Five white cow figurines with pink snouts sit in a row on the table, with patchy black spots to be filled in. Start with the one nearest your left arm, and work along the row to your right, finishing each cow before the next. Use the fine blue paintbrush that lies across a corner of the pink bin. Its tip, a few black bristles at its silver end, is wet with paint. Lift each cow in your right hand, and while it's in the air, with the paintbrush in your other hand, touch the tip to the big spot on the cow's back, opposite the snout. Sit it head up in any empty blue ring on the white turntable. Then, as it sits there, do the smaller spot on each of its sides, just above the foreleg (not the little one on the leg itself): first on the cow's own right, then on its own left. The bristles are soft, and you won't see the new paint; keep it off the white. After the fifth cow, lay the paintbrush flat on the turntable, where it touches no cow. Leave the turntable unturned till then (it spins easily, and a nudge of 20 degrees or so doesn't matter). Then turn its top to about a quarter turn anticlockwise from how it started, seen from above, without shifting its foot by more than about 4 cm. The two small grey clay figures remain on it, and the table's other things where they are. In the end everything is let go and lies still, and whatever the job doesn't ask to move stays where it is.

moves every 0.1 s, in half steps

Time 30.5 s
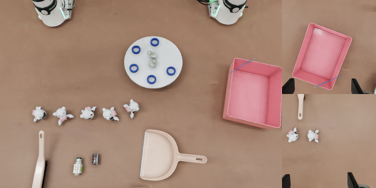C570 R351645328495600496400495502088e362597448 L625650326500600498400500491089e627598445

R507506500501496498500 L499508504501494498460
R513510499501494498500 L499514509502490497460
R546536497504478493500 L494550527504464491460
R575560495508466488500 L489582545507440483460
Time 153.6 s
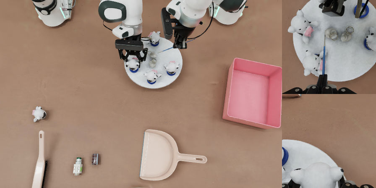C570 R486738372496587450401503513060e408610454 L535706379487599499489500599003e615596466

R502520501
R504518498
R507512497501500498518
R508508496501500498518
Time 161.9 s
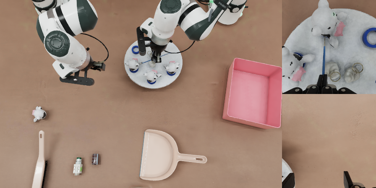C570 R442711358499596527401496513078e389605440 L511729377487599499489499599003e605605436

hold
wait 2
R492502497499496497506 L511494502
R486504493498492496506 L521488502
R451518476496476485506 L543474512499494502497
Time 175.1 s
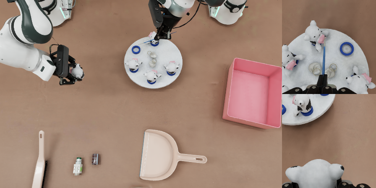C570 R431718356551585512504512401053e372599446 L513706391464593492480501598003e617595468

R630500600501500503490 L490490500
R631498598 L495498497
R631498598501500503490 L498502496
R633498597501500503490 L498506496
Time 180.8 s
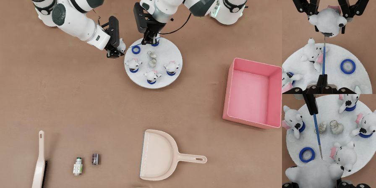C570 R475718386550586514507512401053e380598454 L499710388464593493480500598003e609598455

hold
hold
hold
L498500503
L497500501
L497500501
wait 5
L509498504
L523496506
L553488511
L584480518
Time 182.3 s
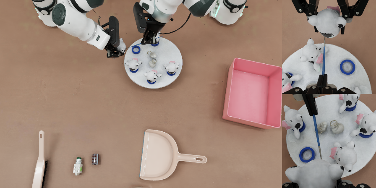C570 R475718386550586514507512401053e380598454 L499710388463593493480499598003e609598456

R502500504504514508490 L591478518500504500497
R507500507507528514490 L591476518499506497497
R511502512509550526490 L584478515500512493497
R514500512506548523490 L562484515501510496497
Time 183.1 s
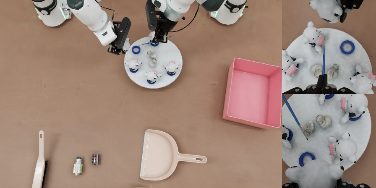C570 R478719389536593504464518408053e381598456 L513708389468595496489501599003e614596463

R507494514499562519490 L563488506502524489497
R504494515499558516490 L552484506503520492497
R506494516496564517490 L565482503502530487497
R507492514494558513490 L554482503500524490497
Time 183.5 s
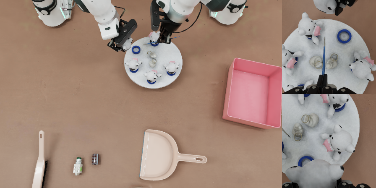C570 R480720391525597496437513424053e382598457 L518708389472596500500500600003e615596463

R512490518492564512490 L568482500498532484497
R513488516492558509490 L555484501498524489497
R515488517490566508490 L565484500500530486497
R514490515491558506490 L552486501500522490497
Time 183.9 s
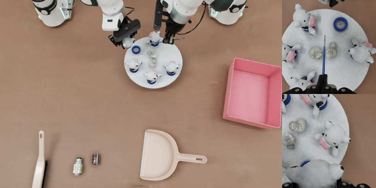C570 R481719393516598486415507447053e383598458 L524708388478598503512500599003e616596464

R515492517490566508490 L562484501499528487497
R515492513490556508490 L551486503500522490497
R519494515486566507490 L553484504498522489497
R521498512486556503490 L543484505498516492497
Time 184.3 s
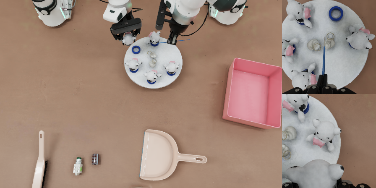C570 R482718395506597477403501476053e384598459 L529708387484599504521500598003e617596464

R524502514482568502490 L547484505498520492497
R522504510484556502490 L540484505499516494497
R525502512478566500490 L538484504499514494497
R523502508479552498490 L533486505501510496497
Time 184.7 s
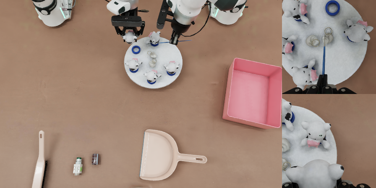C570 R484718398496595469400499508053e388599458 L532708387486599503526500596003e617596465

R527500513472568498490 L532486507501510496497
R529510515469572496490 L529486507499508497497
R530520516466574494490 L527486506499508497497
R531548511473554494490 L526486508501506498497
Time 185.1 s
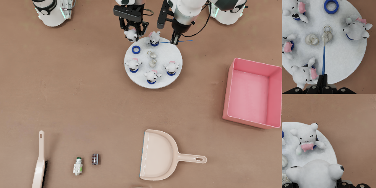C570 R486719401485590460410504543053e394602458 L532708387487599503528500596003e617596465

R525570502480534494490 L526486508
R516588494488516497490 L524486507
R511594488491508499490 L524486507
R512580489494502498490e542532470 L520486506
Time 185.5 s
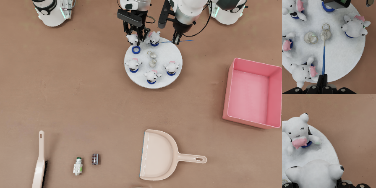C570 R487731401480588457415506552053e402606455 L534707387488599504530500595003e618595466

R514564493495500497490e533526476 L514490507
R517540497496500495490 L507498507
R516522498496498495490 L502504508
R516512498496498495490 L498508506
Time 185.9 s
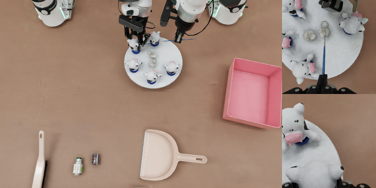C570 R487738401479588457415505552053e406609452 L536705387489599504531500595003e619595468

R514510500494498494490 L495506504
R512512501496498495490 L493504503
R512516501496498495490 L493500500
R511516502496498495490 L493500500
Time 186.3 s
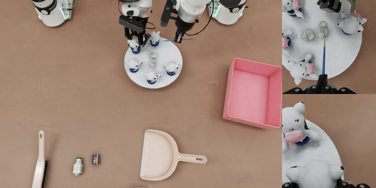C570 R487739400479587456415506552053e406610452 L536706388489599505530499595003e619595468

R511512502497498493490 L494500498
R511510502497498493490 L495500497
R511506502496498495490 L495500497
R509506501 L497502498
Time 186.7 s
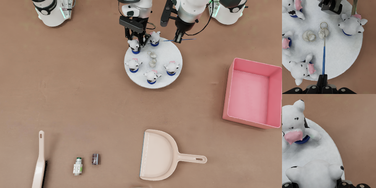C570 R488740400480587456415506552053e407610452 L536706388488599504530500595003e619595468

R509506501
R508506503
R503504502
R501502503
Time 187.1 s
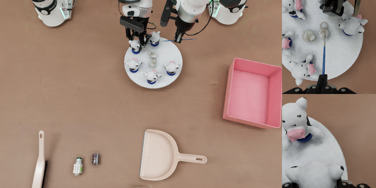C570 R489740401481587455415508552053e407610452 L536706387488599504530500595003e619595468

hold
hold
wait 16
R498508499
R498518499
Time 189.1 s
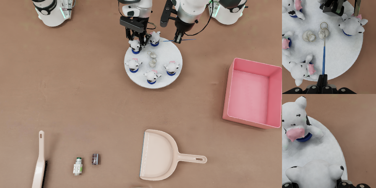C570 R489741401481587455415509551053e407610452 L536706387488599504530500595003e619595468

R498516499
R498514499
R501508498502502501525
R504504498500502500525
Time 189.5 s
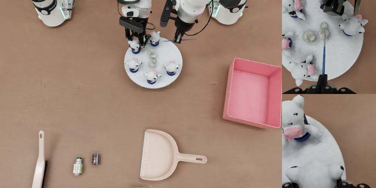C570 R488742401482587455415509551056e407610452 L535706387488599504530500595003e619595468

R504504498500502500525
R504504498502500501519
R505496503502500501506
R507486507
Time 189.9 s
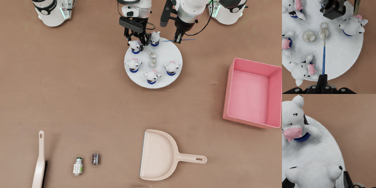C570 R488742401482587455415509552078e407610452 L535706387488599504530500595003e619595468

R515450524
R521416543
R514400548503502502500 L499500502
R505398549506502502500 L499502502
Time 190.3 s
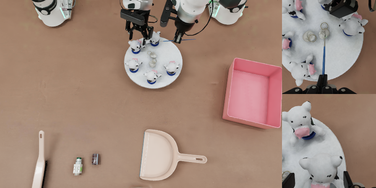C570 R491732405483587454415511552078e403607454 L535706387488599504530500595003e618595467

R463424516516500501500 L477526509
R424452487524500500500 L457550514
R376474455533500498500 L426588525
R347484433538500494500 L403616529
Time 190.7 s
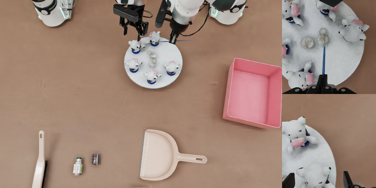C570 R482723403483591463415506553078e393601457 L529712390487599504531500595003e616596463

R331484425540500491500 L414608527
R327480427541500489500 L433590517
R333476433541500486500 L462552503
R341474436541500486500 L482520490
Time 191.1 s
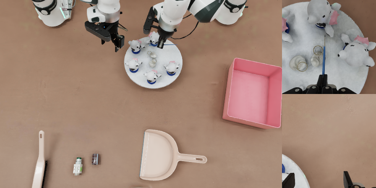C570 R455721388486597482416498554078e379597460 L519726394487599507531497595003e609599453

R347474438542500485500 L496500488495498497497
R351476435542500485500 L502492489492498497497
R352476436542500485500 L506494492493498496497
R356476434542500485500 L509496494493498496497
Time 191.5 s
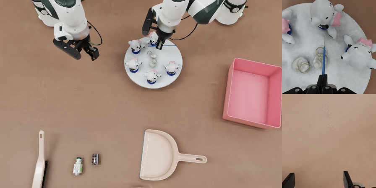C570 R429718377492600502417492555078e370595460 L518726393487599506531498595003e608599451

R364474433541500486500 L507496497495498497497
R374472429541500486500 L506496499
R407476437535498487500 L504496501
R437486443529498489500 L504496501
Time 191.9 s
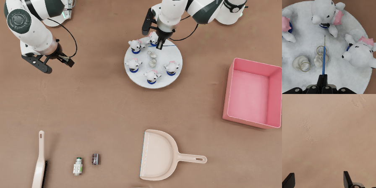C570 R406714369497598519417487554078e367595457 L518726393488599505530499595003e608599451

R477498458520498492500 L504496501
R505504472514498493500 L506498499
R520506482511496495500 L504500501
R523502487509496494500 L506502502
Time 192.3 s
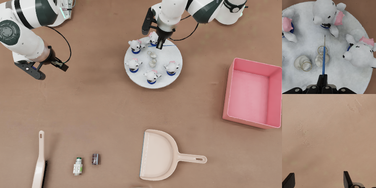C570 R402714365498597523417485553078e369596453 L518725393488599504530500595003e608599452

R522500488508496496500 L505502503
R523498491506498494500 L505502503
R523498491506498494500
R518500491506498494500
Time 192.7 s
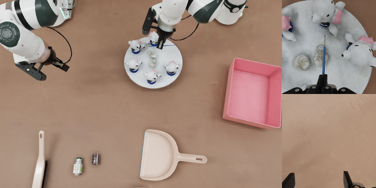C570 R404713365499597525416486553078e369597452 L519725393488599504530499595003e608599452

R513502492
R507504493
R502502497
hold
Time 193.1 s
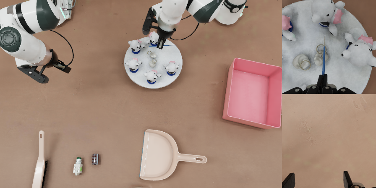C570 R405714364500596527416485552078e371597450 L519725393488599504530500595003e608599452

R498496503
R498496503
R498496503
R499496504
R499496504
R499496504
R499496504
R499496504
R499496504
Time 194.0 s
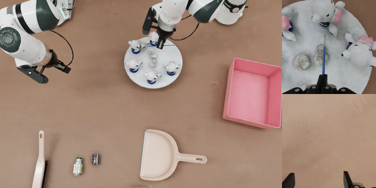C570 R405714363500596527416485552078e371597449 L519725393488599504530500595003e608599452

R499498504
R499500504
R499502504
R498502506
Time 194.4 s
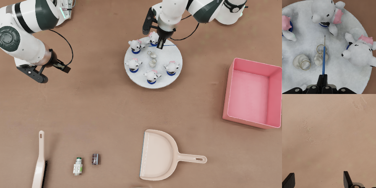C570 R405713364500596526416486552078e371597450 L519725393488599504530500595003e608599452

R499502504
R499502502
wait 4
L492504502
L483508503
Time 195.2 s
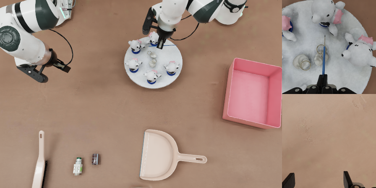C570 R405714364500596527416486552078e371597450 L519725393488599504530500595003e608599452

L471514507
L458520508
L462520506
L468518500
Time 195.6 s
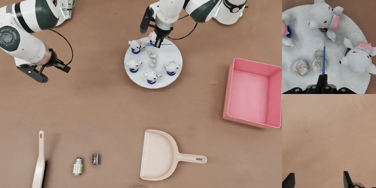C570 R405714364500596527416486552078e371597450 L516726395488599504530500595003e607599452

L475514495
L480510491
L482506490
L484506492
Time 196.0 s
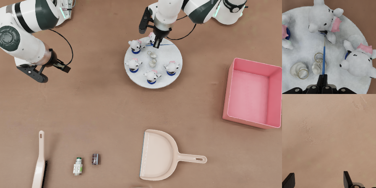C570 R405714364500596526416486552078e371597450 L515727395488599504530500595003e607600450

L486506493
L487506494
L491506496
L495504497
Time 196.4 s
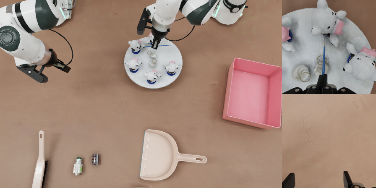C570 R405714364500596526416486552078e371597450 L513728394488599504530500595003e605600449

hold
L504498501
L501498503
L497500505
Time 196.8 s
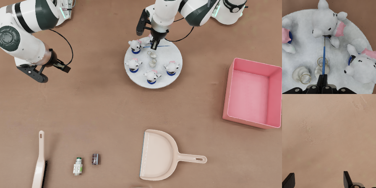C570 R405714364500596526416486552078e371597450 L512728394488599504530500595003e605601448

L498500503
hold
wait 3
L512496496
L523490494
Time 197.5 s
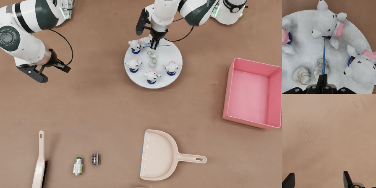C570 R405714364500596526416486552078e371597450 L512728394488599504530500595003e605601448

L545474494500496500497
L565460496500490500497
L567448536499464502497
L564442577499440502497
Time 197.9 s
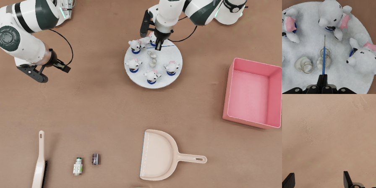C570 R405714364500596526416486552078e371597450 L517726393489599504520498598003e608599451

L544440624496414502497
L533452612496430502497
L522454621496422502497
L521468584498442503497
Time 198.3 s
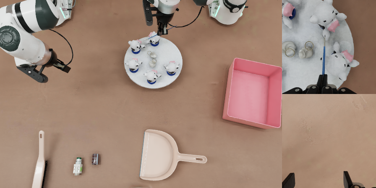C570 R405714364500596526416486552078e371597450 L519719409489599498482500598003e613596466

L501474588498428503497
L497480568499442504497
L482480584499428504497
L487482569499442504497
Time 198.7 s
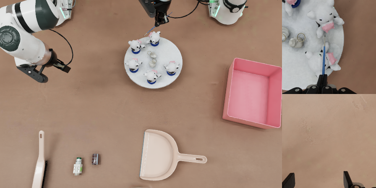C570 R405714364500596526416486552078e371597450 L515717420490599494451500587003e615596473

L472484570499432502497
L475484551499442502497
L461484551497432501497
L463486538497442501497
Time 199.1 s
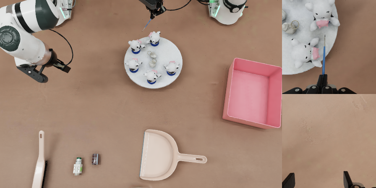C570 R405714364500596526416486552078e371597450 L510716430492599491425500566003e614596476

L446494534497436501497
L442500526500442500497
L428510528504436501497
L427512526508442503497
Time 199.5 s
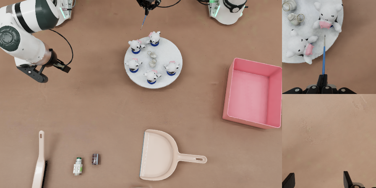C570 R405714364500596526416486552078e371597450 L502715435496599484408502538003e609597471

L412518523511434502497
L418522515511442502497
L399528514511428502497
L416530518512442501497
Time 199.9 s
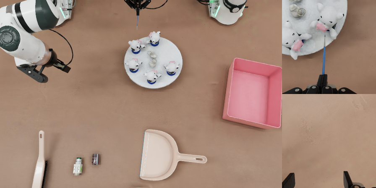C570 R405714364500596526416486552078e371597450 L491716435499599483400499505003e601601454

L399540507510428500497
L385546495508414498497
L397544481506420499497
L411544478506436499497
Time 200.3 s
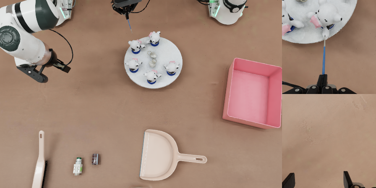C570 R405714364500596526416486552078e371597450 L477721433504599487407499464003e588610441

L447538481504462498497
L476528482502480497497
L494514491501492498497
L503502499
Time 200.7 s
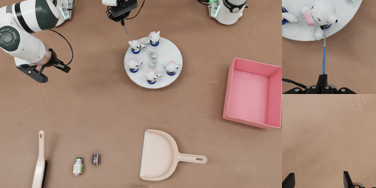C570 R405714364500596526416486552078e371597450 L472726428506599489413500451003e581617437

L504498508
L504496512
L504496512
L504496512
L504496512
L504496512
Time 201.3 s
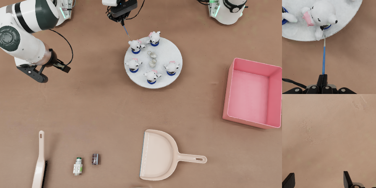C570 R405714364500596526416486552078e371597450 L472726428506599489413500451003e581617437

L503496509
L506496506
L506498502
L508498498
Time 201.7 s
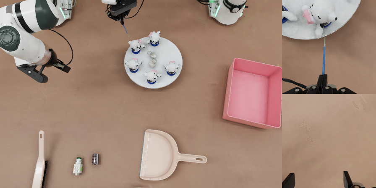C570 R405714364500596526416486552078e371597450 L472725429506599488412500452003e581616438

L507500500
L506502502
L505502503
L504502505
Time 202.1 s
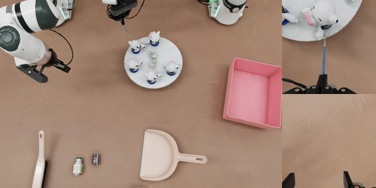C570 R405714364500596526416486552078e371597450 L472725429506599488412500452003e581616438

L502500504
L501500503
hold
hold
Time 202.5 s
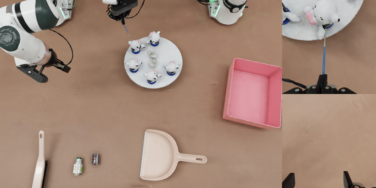C570 R405714364500596526416486552078e371597450 L473725430507599489412500452003e581616438

hold
L500502493
L502506489
L505510479
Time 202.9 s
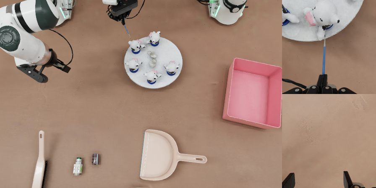C570 R405714364500596526416486552078e371597450 L473726429507599489412501452003e581616438

L507514471
L507512476
L502510482
L500506493
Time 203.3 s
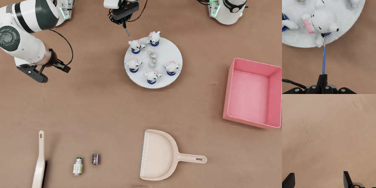C570 R405714364500596526416486552078e371597450 L475727425507599489412501452003e582616437

L497504498
L496502502
L494502501
hold
